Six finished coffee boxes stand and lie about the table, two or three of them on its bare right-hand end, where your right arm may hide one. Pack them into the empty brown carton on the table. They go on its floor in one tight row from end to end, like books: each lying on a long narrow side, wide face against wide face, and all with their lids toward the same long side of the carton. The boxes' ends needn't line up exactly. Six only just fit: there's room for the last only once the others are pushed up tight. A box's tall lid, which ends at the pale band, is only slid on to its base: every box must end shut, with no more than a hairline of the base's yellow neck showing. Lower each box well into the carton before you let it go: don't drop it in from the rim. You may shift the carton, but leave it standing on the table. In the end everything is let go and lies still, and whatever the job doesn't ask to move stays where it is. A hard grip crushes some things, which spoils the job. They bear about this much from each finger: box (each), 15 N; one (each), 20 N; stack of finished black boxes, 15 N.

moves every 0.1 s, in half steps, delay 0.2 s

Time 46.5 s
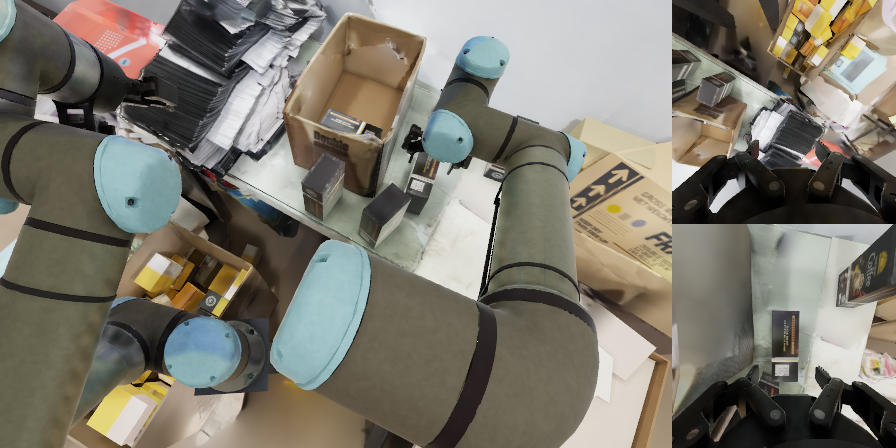C567 R555681357500600500594500465088 L421618347496588547400499494087

R498582500
R498568500
R498540500
R498520498
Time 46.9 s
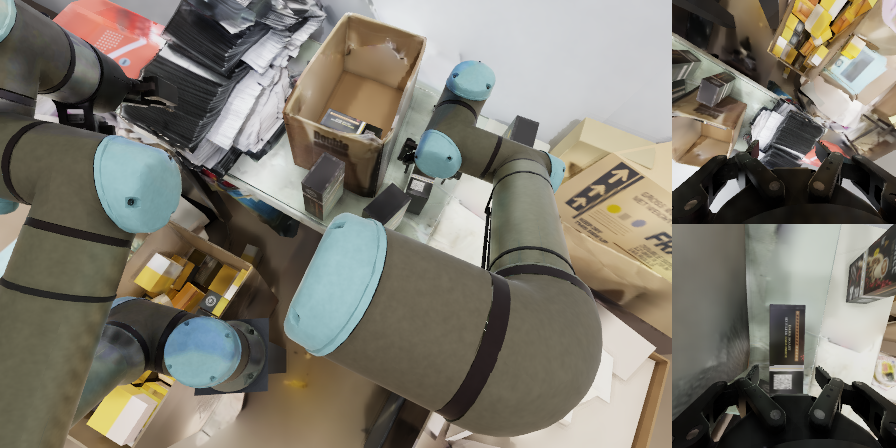C567 R555694357500600500594500465088 L421618347496588547400499494087

R500504500500500500472
R500504500500500500472
R500502500500500500472
R500502500500500500488
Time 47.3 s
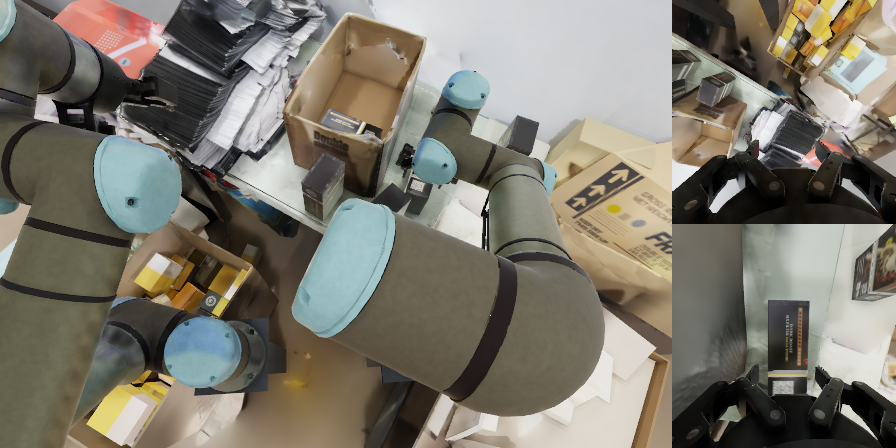C567 R555698357500600500594500465080 L421618347496588547400499494087

hold
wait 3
R498490498
R498478498
R500430500
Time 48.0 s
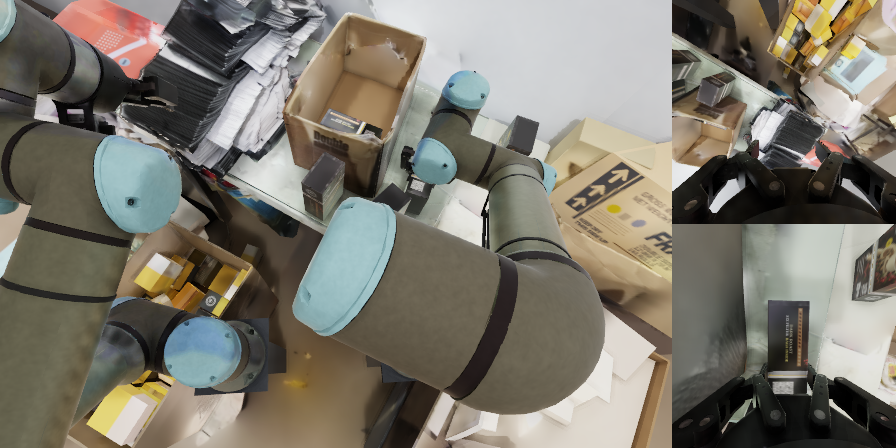C567 R555698357500600500594500465060 L421618347496588547400499494087

R500392502
R500360502
R500356502
R500350502
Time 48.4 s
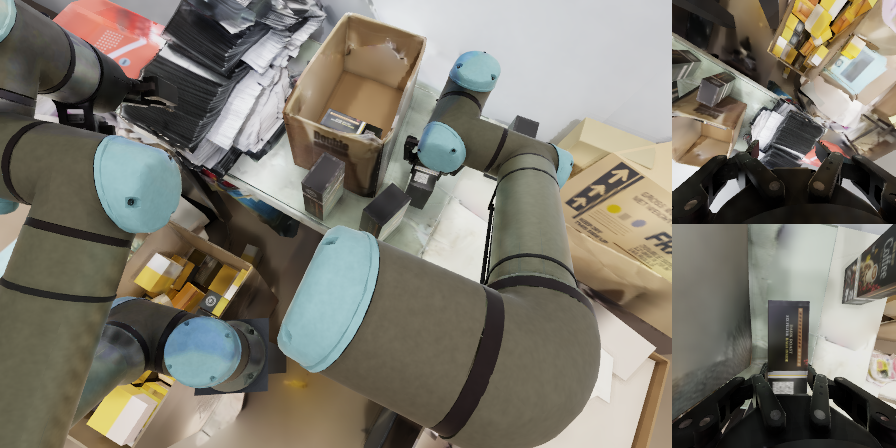C567 R555685357500600500594500465060 L421618347496588547400499494087

R500350502
R496350510500496500500
R495350518500490500500
R484364555500470500500
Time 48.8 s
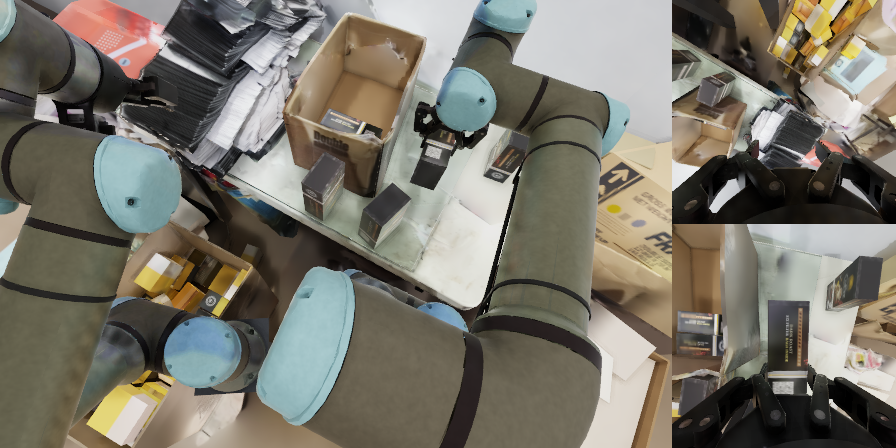C567 R555658357500600500594500465060 L421618347496588547400499494087

R478380583502452500500
R467422622500434500500
R464452634500426500500
R460484644500422500500
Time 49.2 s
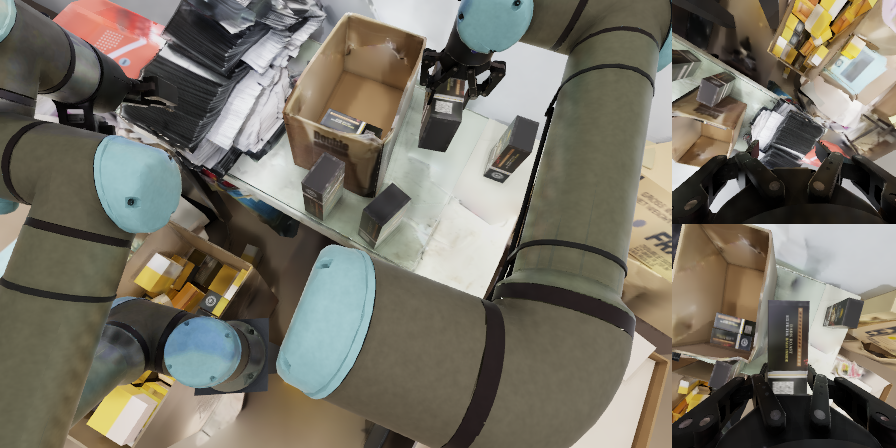C567 R552634368500600500599500486060 L421618347496588547400499494087

R462492642500422500500
R462500642500420500500
R462500644500420500500
R462506642500420500500
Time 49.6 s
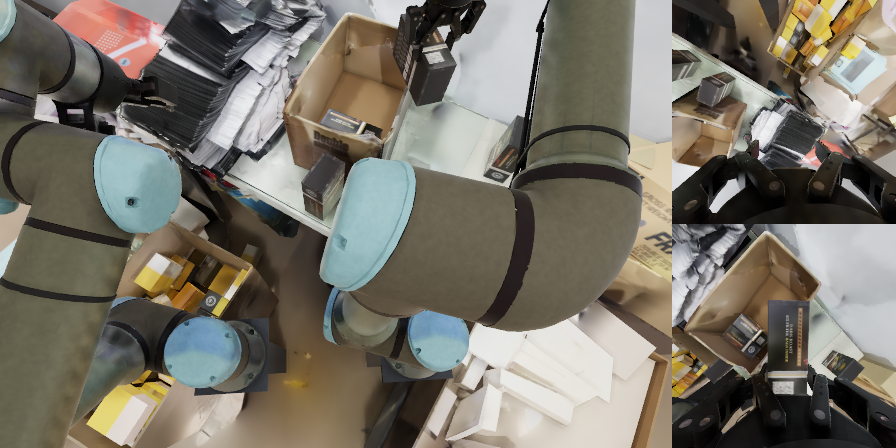C567 R546630394500600500594500534060 L421618347496588547400499494087

R460510644500422500500
R464540634500426500500
R466564626500430500500
R476562587500452500500
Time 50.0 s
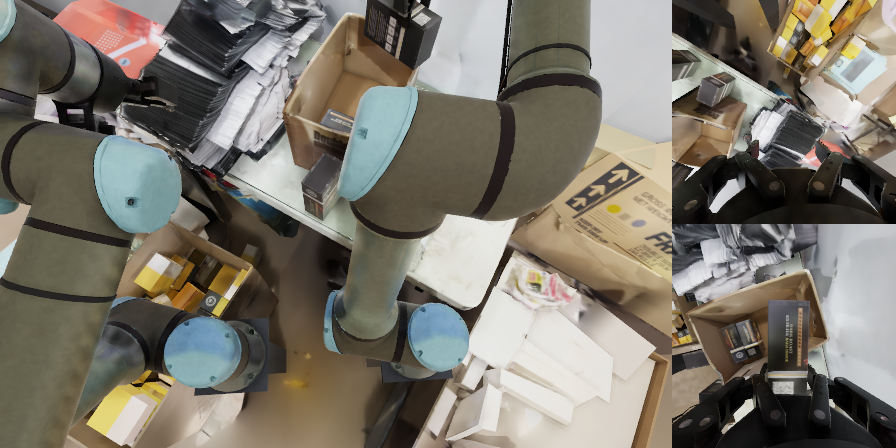C567 R540631417500600500570500571060 L421618347496588547400499494087

R484542555500470500500
R495516518500490500500
R496506508
hold
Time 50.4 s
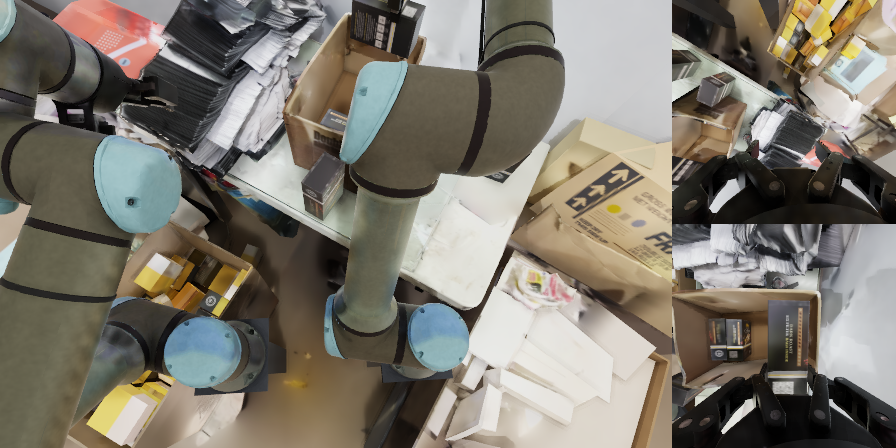C567 R535641435500600500542501591060 L421618347496588547400499494087

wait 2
R498514500
R498528500
R498566500
R498590498
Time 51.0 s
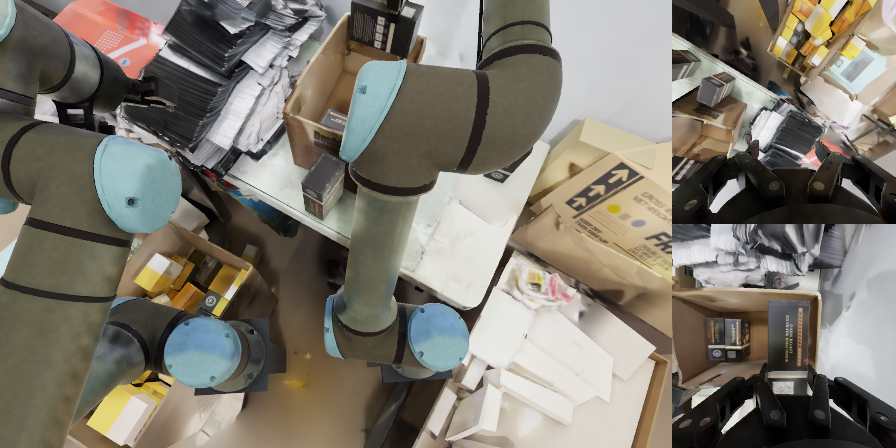C567 R535643436500600500541501591060 L421618347496588547400499494087

R498614498
R500614498
R500616500
R500620500
